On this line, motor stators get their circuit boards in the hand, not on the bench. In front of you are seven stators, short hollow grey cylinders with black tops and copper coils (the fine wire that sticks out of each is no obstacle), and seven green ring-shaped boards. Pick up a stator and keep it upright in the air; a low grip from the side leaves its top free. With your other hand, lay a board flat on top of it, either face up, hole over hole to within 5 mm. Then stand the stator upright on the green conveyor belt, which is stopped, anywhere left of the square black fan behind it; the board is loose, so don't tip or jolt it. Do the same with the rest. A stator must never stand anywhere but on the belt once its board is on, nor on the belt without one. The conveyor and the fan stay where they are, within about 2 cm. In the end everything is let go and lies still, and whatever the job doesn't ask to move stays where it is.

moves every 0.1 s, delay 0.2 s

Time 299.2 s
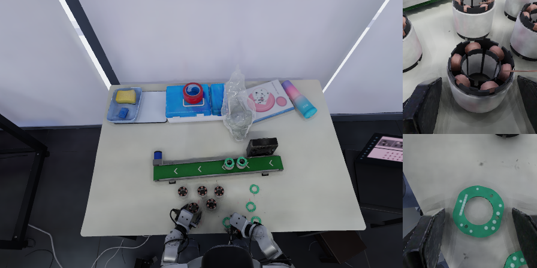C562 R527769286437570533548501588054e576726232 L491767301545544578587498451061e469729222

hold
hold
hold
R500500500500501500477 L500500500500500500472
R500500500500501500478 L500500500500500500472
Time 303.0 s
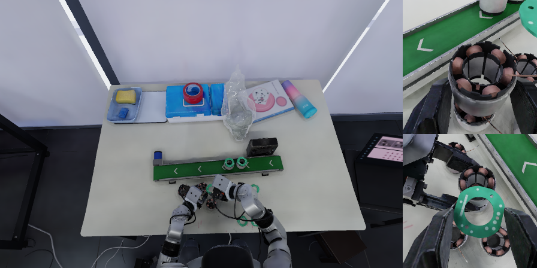C562 R509738314433569527540502592040e563720272 L501753320552544573582498443043e469733241

R488519507
R497514504
R498508500
R500503500
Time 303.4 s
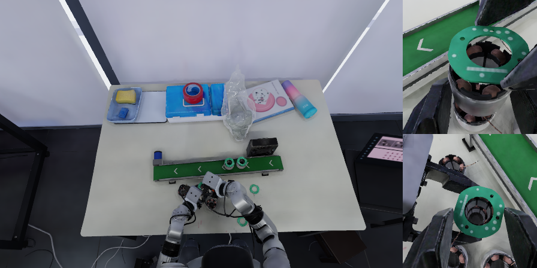C562 R501742317434570527541502591040e556720274 L501753320552544573582498443043e469733241

R500502499
R500502499
hold
hold
hold
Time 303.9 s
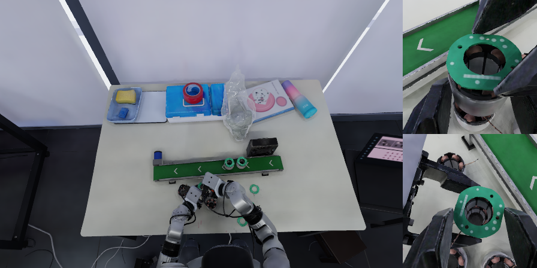C562 R501743318434570528541502591040e556720273 L501753320552544573582498443043e469733241

hold
hold
hold
R500499500500500500514
R500499500500500500514
